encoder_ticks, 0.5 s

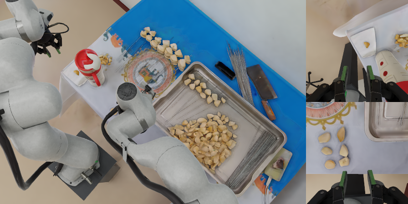R joints 33 22 30 -113 -15 133 76, 293 234 137, 1 2 -100, -5 -100 -2, 44. L joints 24 -1 32 -129 -1 118 -5, 268 690 197, -8 -16 -98, 89 -46 0, 41. Camera 133 -17 1363, 20 17 -97, 64 -77 0
2427,2301,2388,761,1882,3562,2915,44,2321,2034,2409,579,2042,3392,1997,41

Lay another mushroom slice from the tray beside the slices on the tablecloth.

2371,2168,2403,663,1963,3534,2824,44,2321,2034,2409,579,2042,3392,1997,41
